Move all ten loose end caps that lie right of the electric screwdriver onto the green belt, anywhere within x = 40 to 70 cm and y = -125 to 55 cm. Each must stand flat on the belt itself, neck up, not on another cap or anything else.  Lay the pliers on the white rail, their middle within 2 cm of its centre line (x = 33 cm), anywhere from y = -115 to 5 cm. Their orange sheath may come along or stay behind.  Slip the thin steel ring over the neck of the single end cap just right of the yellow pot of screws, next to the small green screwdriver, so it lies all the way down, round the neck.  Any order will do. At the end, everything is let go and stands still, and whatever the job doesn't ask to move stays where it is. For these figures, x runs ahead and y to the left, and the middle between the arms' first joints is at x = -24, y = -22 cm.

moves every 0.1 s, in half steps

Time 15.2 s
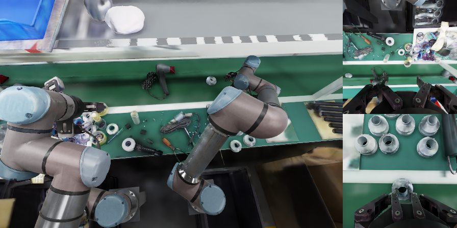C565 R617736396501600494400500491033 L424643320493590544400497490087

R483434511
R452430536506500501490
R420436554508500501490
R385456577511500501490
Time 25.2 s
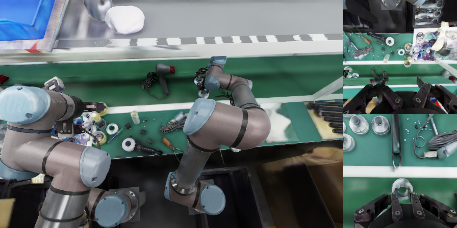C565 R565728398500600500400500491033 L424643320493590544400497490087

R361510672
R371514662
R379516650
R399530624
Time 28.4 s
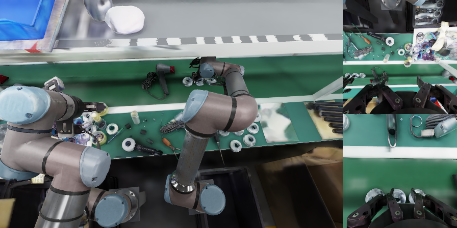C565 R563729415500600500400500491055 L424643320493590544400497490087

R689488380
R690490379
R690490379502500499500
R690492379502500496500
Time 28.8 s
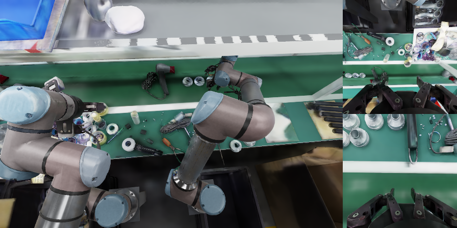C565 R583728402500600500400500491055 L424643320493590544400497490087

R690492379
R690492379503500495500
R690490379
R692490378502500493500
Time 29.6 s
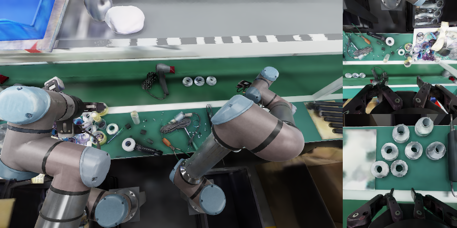C565 R632727372504600501401504491055 L424643320493590544400497490087

R672492391502500496500
R643492409
R615494426502500496500
R577494449
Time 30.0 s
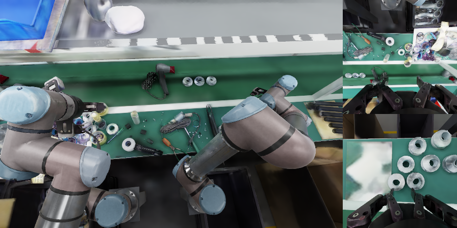C565 R649726361505600502401505491055 L424643320493590544400497490087

R549496469
R528496483
R514498492
R506498495
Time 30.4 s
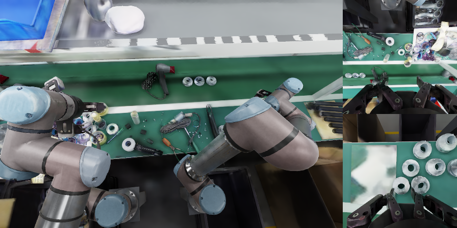C565 R654726358506600502401506491055 L424643320493590544400497490087

R503498498
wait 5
R501514502
R501526502
R502542503
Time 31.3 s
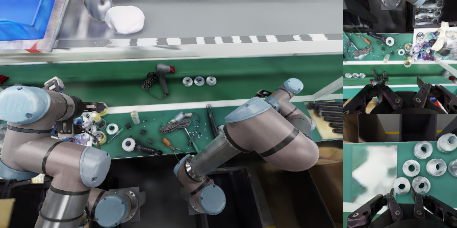C565 R654726358506600502401507491055 L424643320493590544400497490087

R502554503
R502556503
R502556503
R501546502
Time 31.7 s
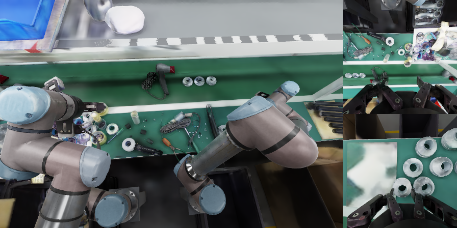C565 R655732358506600502401507491055 L424643320493590544400497490087

R501540502
R500528500
R500520500
R500514500500500500460
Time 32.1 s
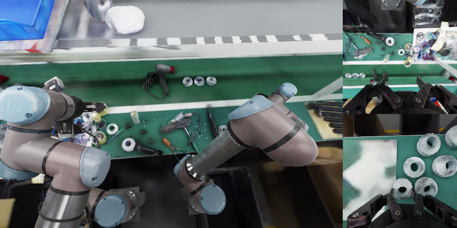C565 R655736358506600502401507491055 L424643320493590544400497490087

R500510500500500500460
R500506500500500500460
R500504500
R500502500498500501463
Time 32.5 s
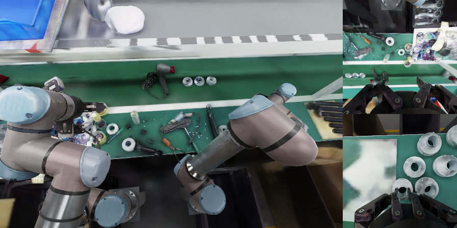C565 R655736358507600502401507491032 L424643320493590544400497490087

R500502500498500501469
R499502498498500501469
R499502498498500501469
hold
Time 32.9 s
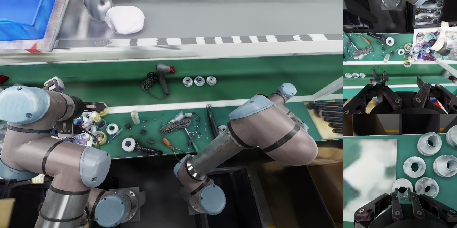C565 R655736358506600502401507491032 L424643320493590544400497490087

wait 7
R499486498
R499472498
R496450511
R493426523
R484426566500500503490
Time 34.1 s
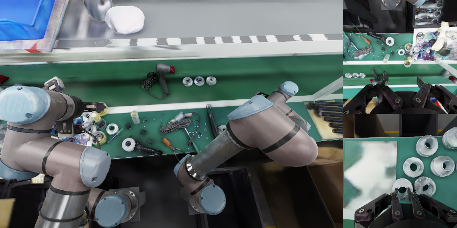C565 R655732359505600501401506491032 L424643320493590544400497490087

R470434603
R458454646498500507490
R449476676497500510490
R442492697497500510490
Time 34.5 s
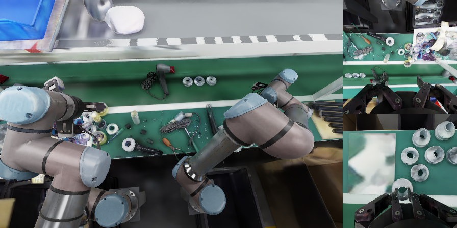C565 R651727371504600501401504491032 L424643320493590544400497490087

R438500708497500510490
R435504713499500506490
R433508714
R433508714
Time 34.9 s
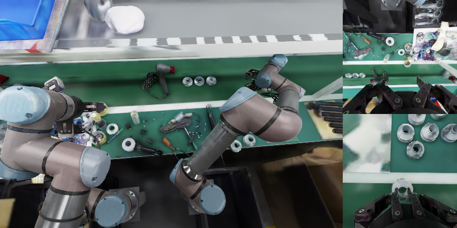C565 R644727399500600500400500491032 L424643320493590544400497490087

R433508714
R437512701
R442516687
R450530655
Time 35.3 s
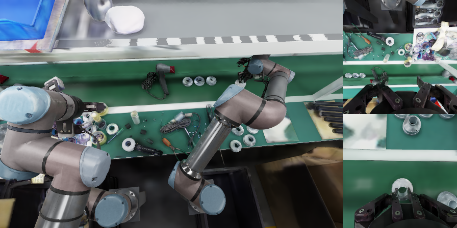C565 R637729424500600500400500491032 L424643320493590544400497490087

R459542625
R470548585
R480550552
R487538528500500500523
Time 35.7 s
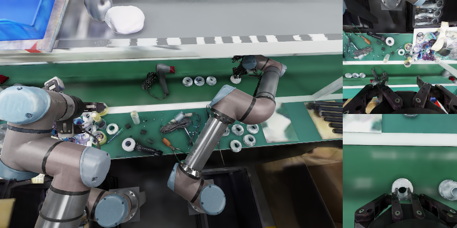C565 R633734435500600500400500491032 L424643320493590544400497490087

R491524515500500500523
R495512509500500500523
R497504505500500500523
R498498504500500500514
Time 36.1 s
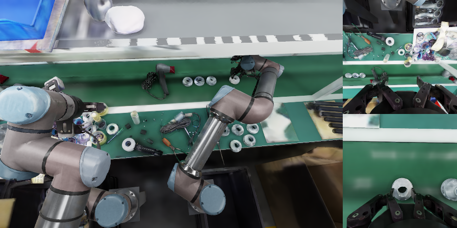C565 R633738437500600500400500491055 L424643320493590544400497490087

R498496501
R498496501
hold
hold
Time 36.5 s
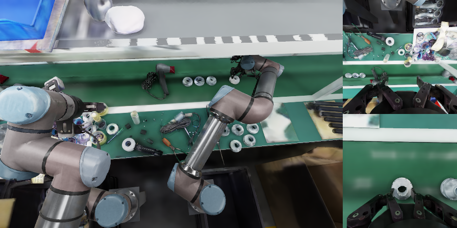C565 R632737437500600500400500491055 L424643320493590544400497490087

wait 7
R500484497
R502468496
R501456469
R502446445
R503452398
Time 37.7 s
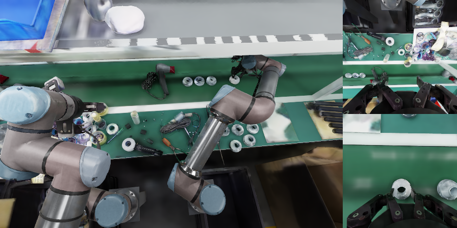C565 R632733434500600500400500490055 L424643320493590544400497490087

R505462358
R504470328
R504478310
R503484298
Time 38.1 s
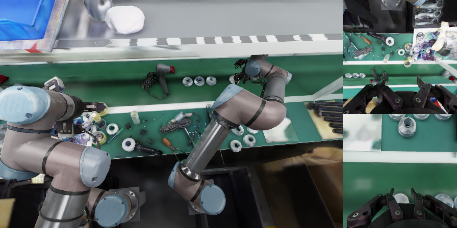C565 R633729419500600500400500491055 L424643320493590544400497490087

R502486294
R502488291
R502490291
R502490291
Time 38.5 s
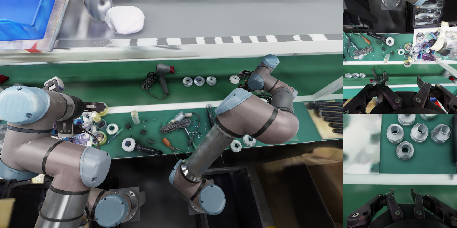C565 R633728391500600500400500491055 L424643320493590544400497490087

R504490293
R504490305
R502490319
R503492352
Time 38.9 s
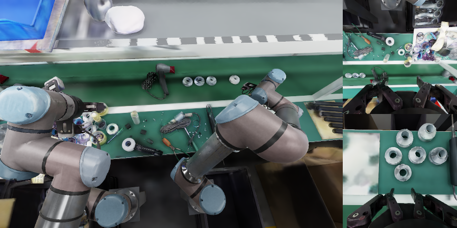C565 R634727367500600500400500491055 L424643320493590544400497490087

R501494382
R500496420
R500498452
R502498473
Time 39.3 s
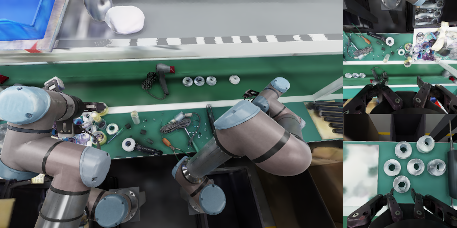C565 R634726356500600500400500491055 L424643320493590544400497490087

R502498486
R501498494
hold
hold
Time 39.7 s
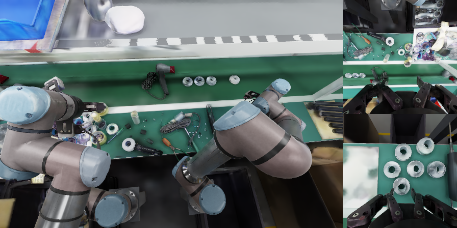C565 R634726354500600500400500491055 L424643320493590544400497490087

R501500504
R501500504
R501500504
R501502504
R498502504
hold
